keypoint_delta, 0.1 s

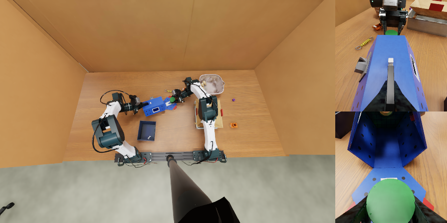R 41 843 411, -82 52 -23, -28 -2 96, 43. L -167 765 337, 88 36 32, 35 -2 -94, 6. Camera 896, 0 94 35, 100 0 0

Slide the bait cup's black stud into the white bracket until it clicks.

R500504501488500540512501457 L500500500498500506502500494
